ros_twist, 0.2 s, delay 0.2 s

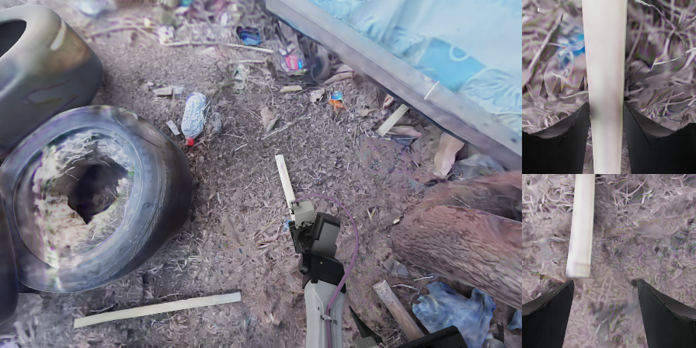R 179 -52 119, 87 -10 -49, -9 -100 5, 61. L 393 -38 43, 35 -2 -94, -8 -100 -1, 32. Camera 494 36 719, 21 -2 -98, -33 -94 -5

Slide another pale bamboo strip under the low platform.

right_twist: {linear: {x: 0.000, y: 0.020, z: -0.020}, angular: {x: -0.02, y: 0.02, z: -0.01}}
right_gripper: {position: 0.062}
left_twist: {linear: {x: -0.012, y: 0.001, z: -0.012}, angular: {x: -0.01, y: 0.01, z: -0.02}}
left_gripper: {position: 0.000}
